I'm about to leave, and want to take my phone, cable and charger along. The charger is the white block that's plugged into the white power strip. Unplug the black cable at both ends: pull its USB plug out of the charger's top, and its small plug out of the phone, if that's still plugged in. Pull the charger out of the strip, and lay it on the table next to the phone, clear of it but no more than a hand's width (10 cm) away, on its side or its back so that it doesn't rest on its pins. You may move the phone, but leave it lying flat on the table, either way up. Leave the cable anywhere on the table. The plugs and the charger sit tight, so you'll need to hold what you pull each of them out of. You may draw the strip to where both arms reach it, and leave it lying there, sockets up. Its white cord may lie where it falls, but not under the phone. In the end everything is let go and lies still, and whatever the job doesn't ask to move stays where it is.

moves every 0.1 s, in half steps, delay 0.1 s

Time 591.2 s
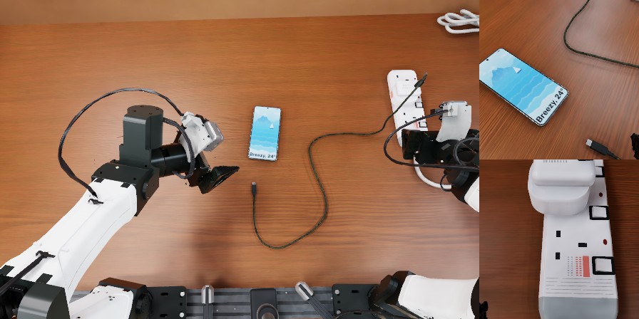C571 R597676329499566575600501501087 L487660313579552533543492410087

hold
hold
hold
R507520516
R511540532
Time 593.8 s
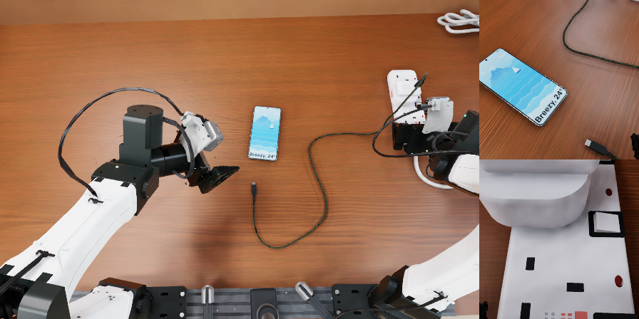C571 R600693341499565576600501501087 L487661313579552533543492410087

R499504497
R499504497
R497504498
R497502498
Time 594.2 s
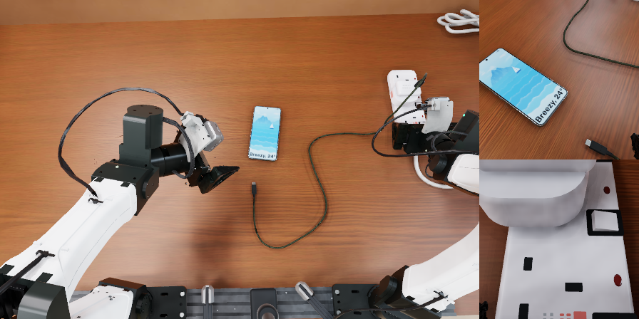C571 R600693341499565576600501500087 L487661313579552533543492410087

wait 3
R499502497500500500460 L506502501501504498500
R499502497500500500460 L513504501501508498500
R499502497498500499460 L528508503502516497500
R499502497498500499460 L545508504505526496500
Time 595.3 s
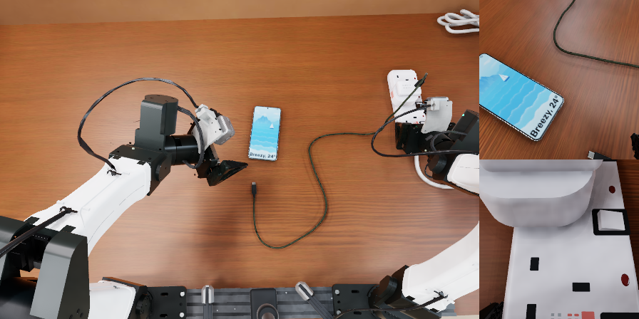C571 R600693341499565576600501500069 L495665317583552521531489405087

R469502470498474499490 L569506490511542490500
R453502453498460499490 L567506489509544489500
R436502440500448500490 L567508486507544488500
R426500437502440501490 L564510487507544488500
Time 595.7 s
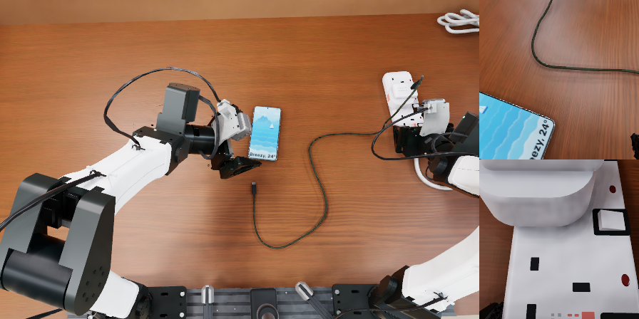C571 R597693337492566575599500511069 L504668319587549507514490401087

R422500436503436502490 L565508485507544488500
R418498434503434502490 L565508485510544487500
R416498433505434503490 L567506486511542486500
R416498431507434504490 L564508487511542486500
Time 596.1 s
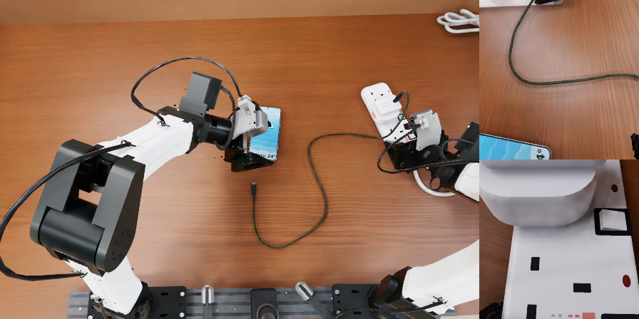C571 R589693329473568568593500537069 L513671320587548492496490401087

R415498432508434507490 L564510487509542485500
R416498431508434507490 L564510487509542485500
R416498433508436507490 L564510487510542483500
R420496435508438507490 L564508487510542483500
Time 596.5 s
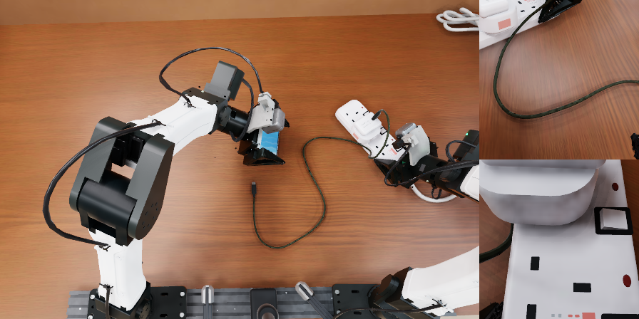C571 R581693322456568559581501559069 L521674321585546476478490403087

R500500500500500500490 L500500500500500500500
R500500500500500500490 L500500500500500500500
R510500506495512504490 L495496490493498503500
R500500496492504505490 L504488493
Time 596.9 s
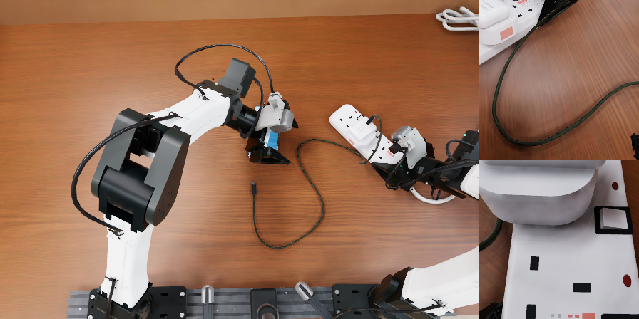C571 R579693320454568556578501563069 L523676321584547472475488404087

L505490496
L506492494
L506492494
R492498490497494501490 L514492492503508495500
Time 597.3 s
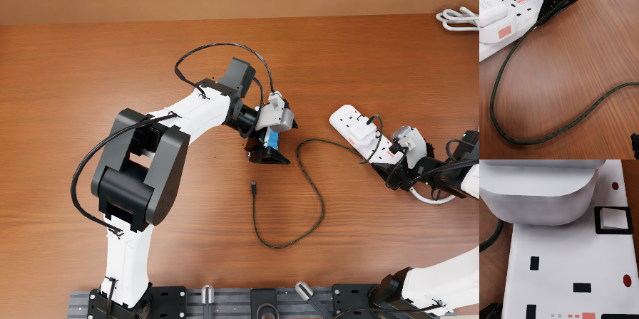C571 R579693320453568556578502563069 L523676321584547472475488404087

R481496481499484502490 L521494492504514493500
R470494472502476501490 L527496493506518490500
R461494467505470503490 L532508489506522487500
R454494463507466504490 L535514481504524486500
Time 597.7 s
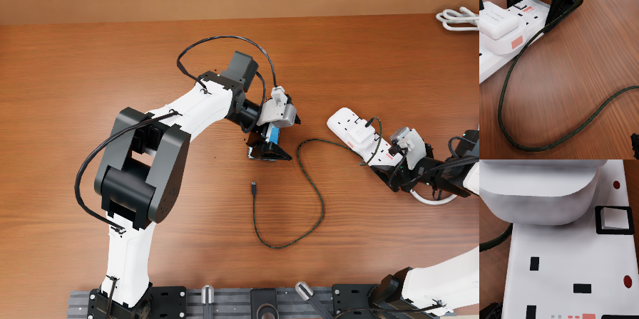C571 R577693317450570551573503568069 L525674322583546469470491405087

R448492462508464507490 L536512482505524484500
R458492472508472507490 L528506484504518486500
R458492477508474507490 L525504485504516486500
R459492480508474507490 L524504484503516488500
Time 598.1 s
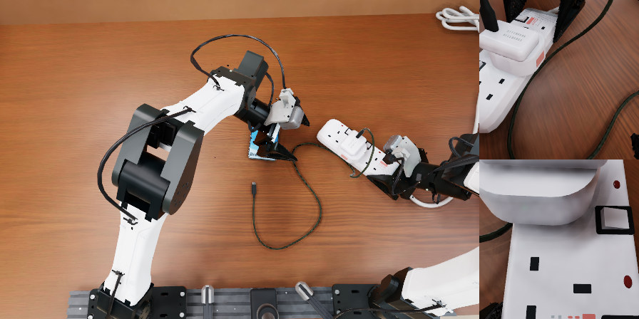C571 R574693313444570544564504577069 L529675322582544464462495408087

R457492479509474508490 L524506484502516489500
R464492486509480508490 L521508485502512489500
R468492488509482508490 L518508485500512488500
R468492488508482510490 L517508484499512490500
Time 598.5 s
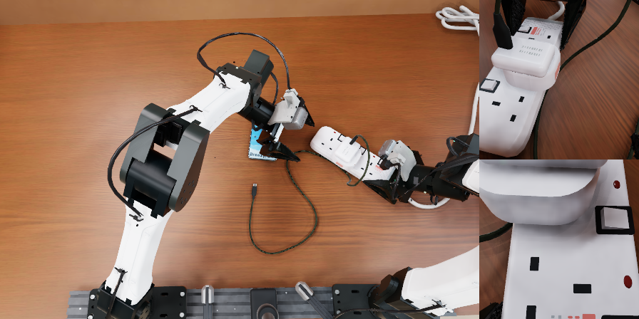C571 R571693310441570539558504581069 L531674322581543461458497409087

R464492486508480510490 L518508485499512490500
R464492486508480510490 L521508485499512490500
R464490486508480510490 L522508483499512490500
R470490491508484510490 L518508485499510490500
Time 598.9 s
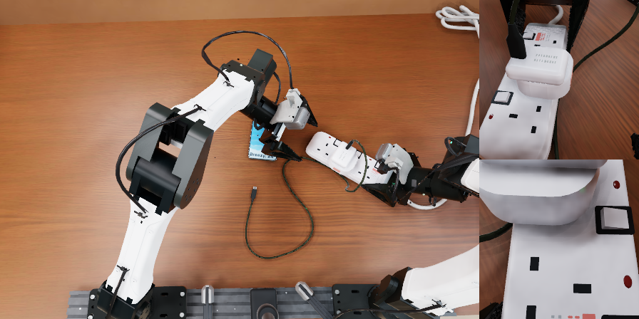C571 R569693308438570536553504584069 L532675321580542458455499411087

R474492496509488508490 L514508485498508492500
R479490499509492508490 L511508486497506493500
R481490500508492510490 L510506487496504495500
R481490500508492510490 L508508486494504494500
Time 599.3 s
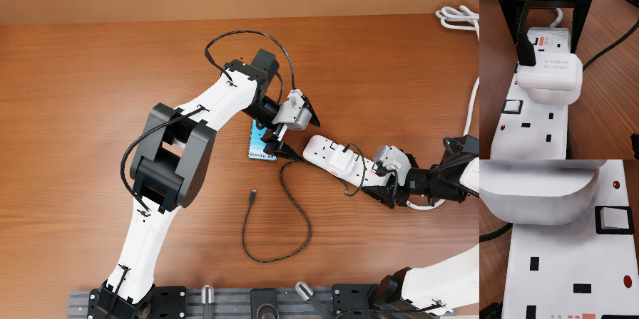C571 R568693307437570534551504586069 L533675321580542457453500412087

R481490500508492510490 L508508486494504494500
R483490501506494509490 L507508488496504495500
R485490502506498509490 L505504491
R489492503505500508490 L502500497
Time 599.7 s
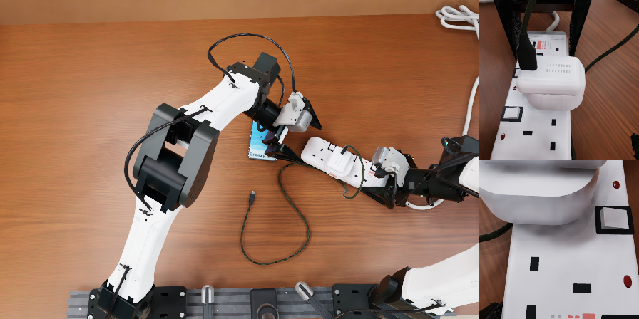C571 R566693307435569533547503588069 L534676320580539455451500413087

R492492502502502508490
R493492503503502507490
R496492502503502507490
R496494502
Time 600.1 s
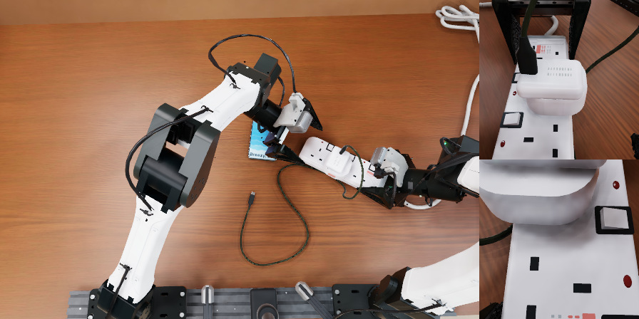C571 R565693307434567533547503588069 L534676319580539455451500413087

R501494503
R501496503
R503498502
R503500502
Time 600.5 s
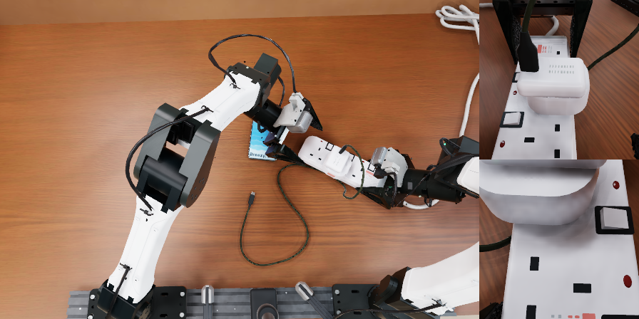C571 R565692307433566533547503588069 L534676320580539455451500413087

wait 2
R505496510 L499502509
R505494522 L500502516
R509494536 L501504522502498501500
R511494544 L499506521
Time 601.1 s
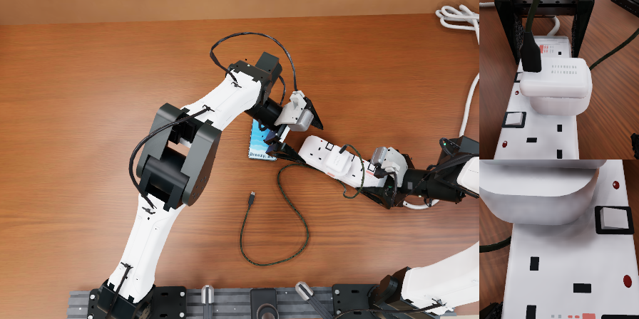C571 R565692308433566533548505588069 L535676321580539454451499413087

R509492543 L499504518
R510494538 L496504519
R508496537503498495490 L495504520501498503500
R508496537504498493490 L494504522
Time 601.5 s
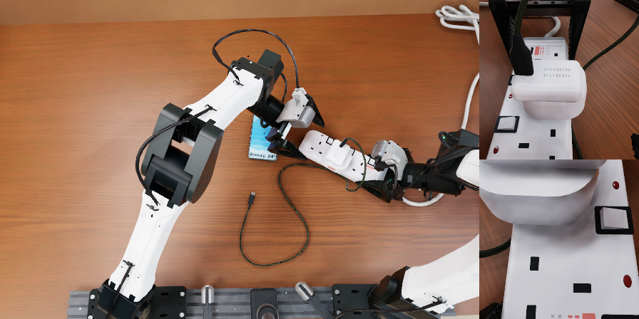C571 R565692311432566533548506587069 L536676322580539454451498413087

R507500530503498490490 L492506525
R509504524502498489490 L491508527
R512506523503498488490 L491508527
R513506522503498488490 L489506522
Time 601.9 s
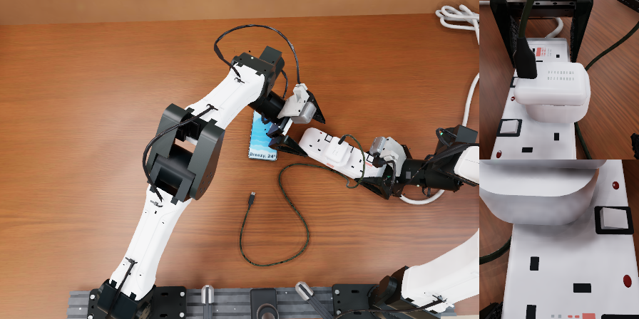C571 R565692313432566533548506588069 L536676325580539454451498413087

R512506519503498488490 L491504515
R513506517502498489490 L491504511
R513506517502498489490 L491504511
R513506517502498489490 L489504510
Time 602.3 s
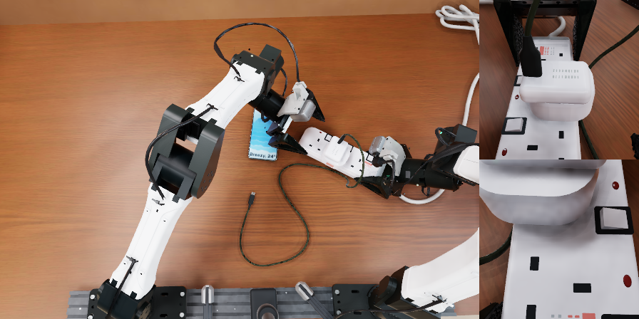C571 R565693313433566533548505588069 L536676326580539454451498413087

R512504514502498489490 L489504510
R510504511500498493490 L490504508
R506502506 L494504506
R503500502 L497504501
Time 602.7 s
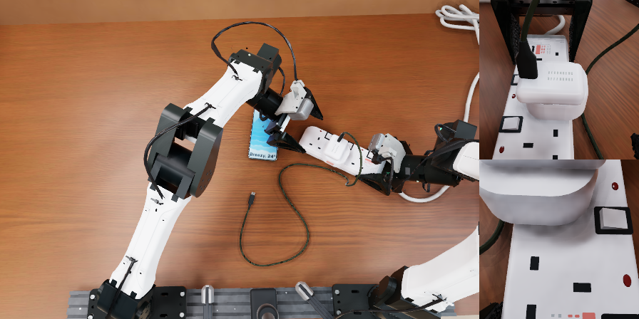C571 R566693315435568533547503588069 L535677327580539455452499412087

hold
hold
hold
hold
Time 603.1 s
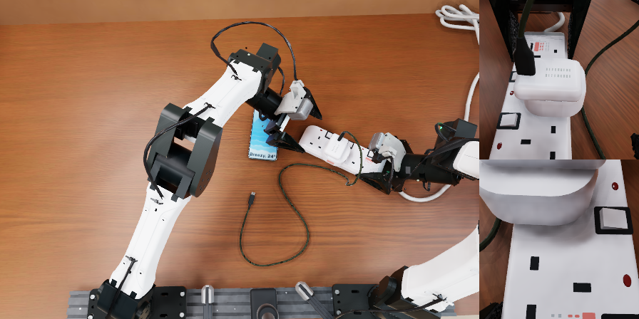C571 R566693316435568533547502588069 L535677327580540455452499412087

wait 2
L518506490
L536510482
L547514472493500503500
L556508461490502505500
L543498468490502505500
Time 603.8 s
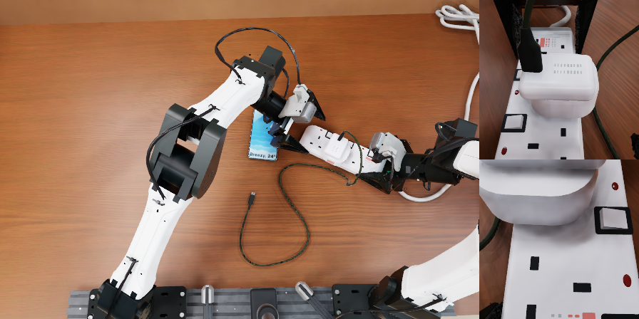C571 R566693316435568533547502588069 L540680326581540456451502413087

L535500472492500505500
L531506479493498503500
L523504481492498505500
L520500479492498505500
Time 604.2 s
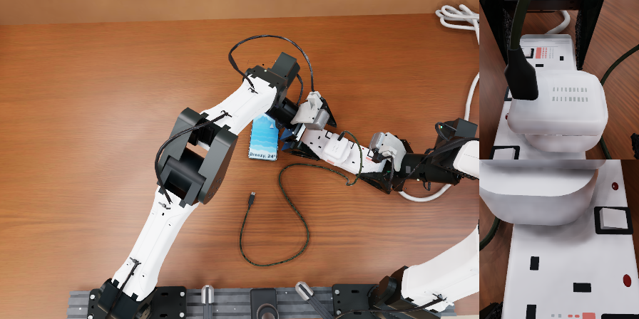C571 R566693316435568533547502588069 L545683324580540456452500413087

L523500477
L522500476
L519492481
L517490484
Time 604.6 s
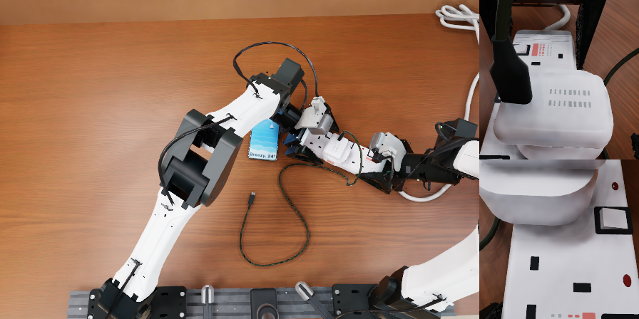C571 R566693316435568533547502588069 L547685322580540455452498412087

L517490487
L519494484
L519496481
L514494480
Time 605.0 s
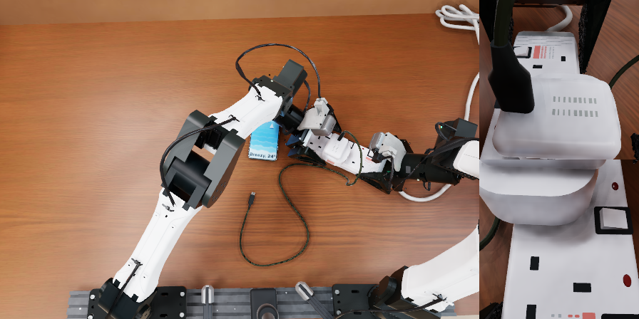C571 R566693316435568533547502588069 L549686322580540456452499412087

L511492486
L509488489
L508488491
L508488491
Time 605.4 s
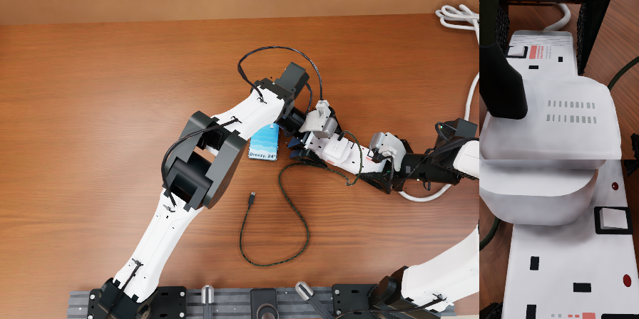C571 R566693316435568533547502588069 L549687321580540455452498412087

L508488491
L508488491
L505488491
L504488493
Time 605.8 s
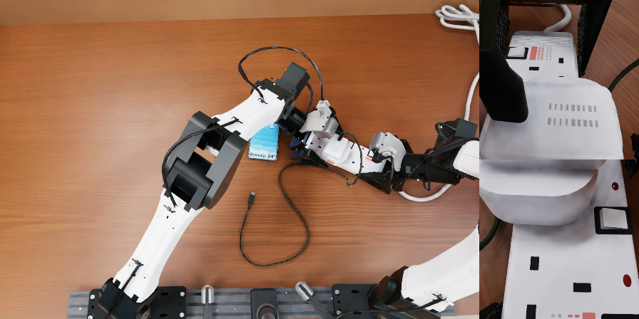C571 R566693316435568533547502588069 L549687321580540455452498412087

L504490493
L502490497
L499490502
L501490503
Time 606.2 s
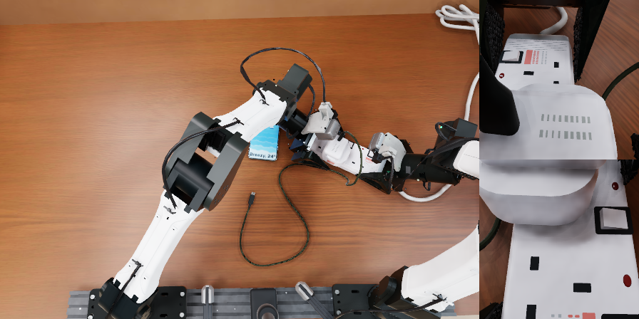C571 R566693316435569533546502589069 L550686319579540455452496413088

L500492504
L499492506
L499492506
L500494504
L500494504
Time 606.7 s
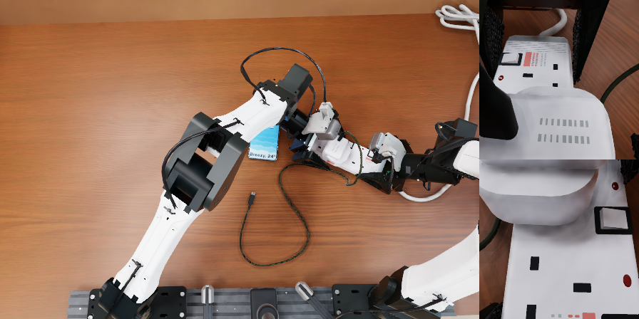C571 R566693316435569533546502589069 L550686319579540455452497413087

L500496504
L500496504
hold
hold
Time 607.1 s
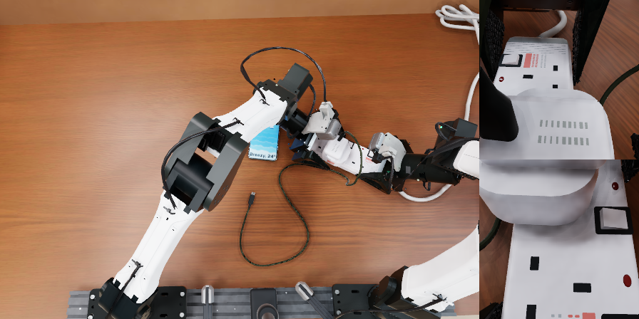C571 R566693316435569533546502589069 L550686319579540455452497413088

hold
hold
hold
hold
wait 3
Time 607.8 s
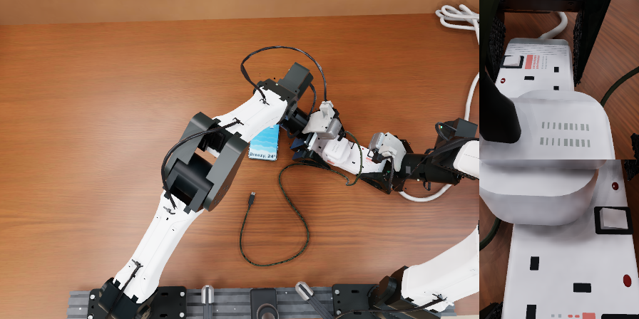C571 R566693316435569533546502589069 L550685319580540455452497413088

hold
hold
R500506500 L503502499500500500460
R500510500 L504502498500502500460
R499512497 L504502498500500500460
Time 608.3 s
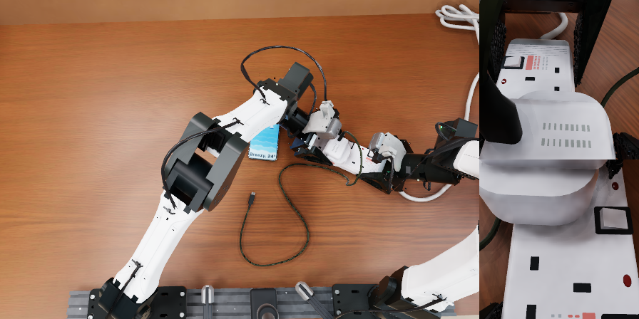C571 R566693316435569533547502588069 L550685319579540455452497413060

R499516497 L504502500501500498460
R499516497 L503504499499500497460
R499516495 L501502498498500499460
R497516493 L501496498
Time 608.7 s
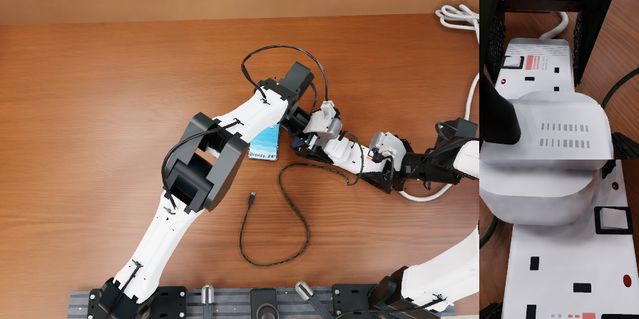C571 R567693316435569533547501588069 L551685320579541455452498412060

R497516493 L501490498
R497516493 L501474498
R497516493 L501460498
R497516493 L502442501
R499514495 L503424499
R501514494 L504410500500500493490
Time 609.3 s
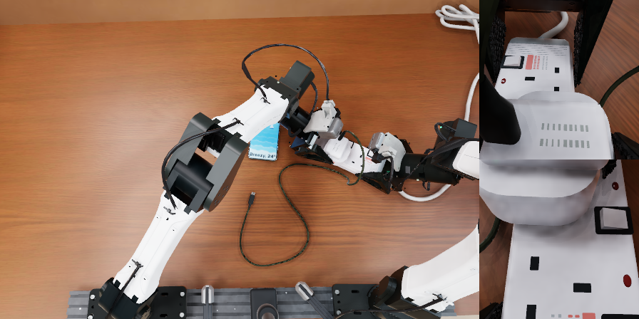C571 R566693316434567533547502588069 L550684320578544455452496412060

R501514494 L507400500499502490490
R506516494496502495490 L510400499498502487490
R509518494496500491490 L513396498499502483490
R511520493496500488490 L514390497498502480490
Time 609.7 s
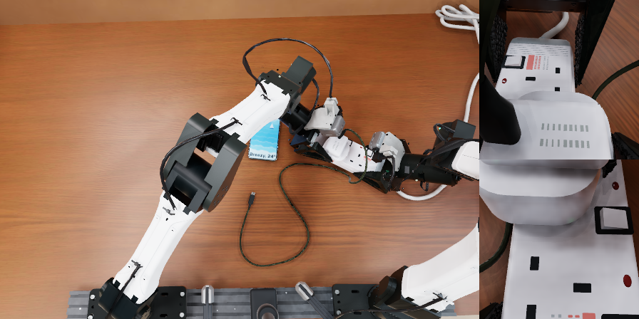C571 R564692316431564535547503588069 L549683320576548456453495412060

R512520491496500488490 L512386496498502480490
R512520491496500488490 L515382495496502479490
R512520491494500487490 L515378495497504477490
R512516491494498487490 L516380493496504476490
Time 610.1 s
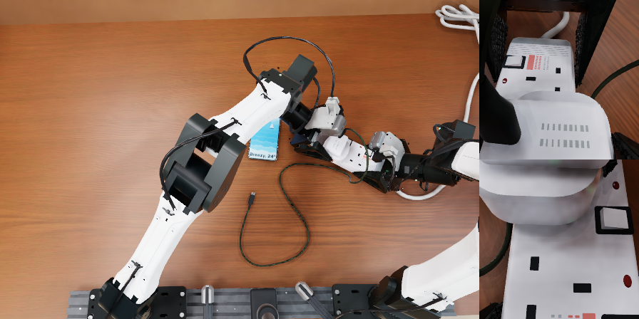C571 R564692316430563535547503588069 L549682320575550457453494412060

R515510490495498485490 L516382493495504474490
R517508491493498484490 L519384492494504471490
R515508490493498484490 L519386492494504471490
R516508493496498484490 L519386492496504472490
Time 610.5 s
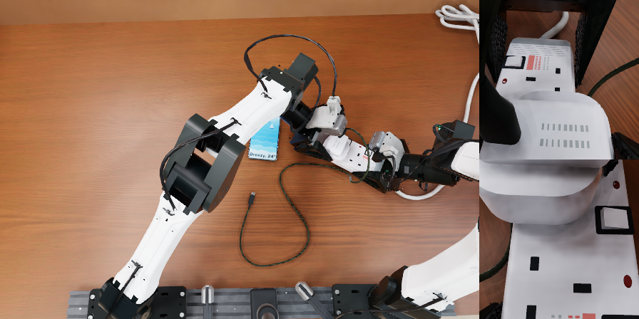C571 R564692316430562535547504588069 L549682320574551456453494412060

R518508494496498484490 L518386494496504472490
R516508496496498484490 L518388494496504472490
R518510494497498482490 L519394495497504470490
R513502498498500487490 L509446496497502482490
